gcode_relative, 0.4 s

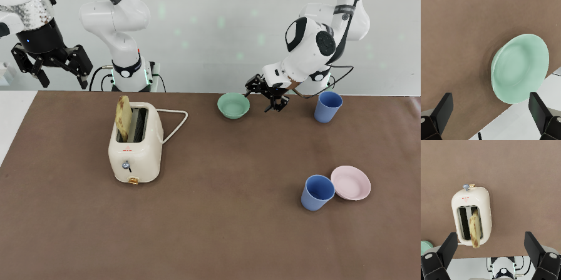R 532 -378 386, 4 3 -100, -8 -100 -3, 87. L 285 113 74, -18 -42 -89, -37 -81 46, 88. Camera 1039 -49 884, -59 0 -81, -1 100 1

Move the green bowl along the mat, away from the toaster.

T2 G91 G1 X0.1 Y-0.6 Z-1.7 A-0.1 B-0.3 C0.4 S87.6
